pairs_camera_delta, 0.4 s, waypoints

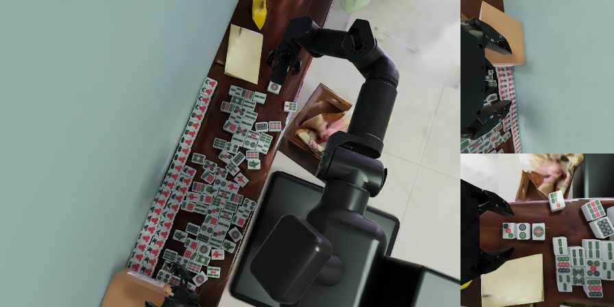R 199 -325 1532, 0 15 99, -93 -35 6, 53. L -226 371 1178, -72 -31 62, 49 -86 13, 82. Camera 1489, 0 -15 -99

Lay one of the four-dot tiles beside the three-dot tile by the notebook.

R: position x=-9 y=+7 z=-32 rotation rx=-0.1 ry=-0.3 rz=+0.8 grip=+12
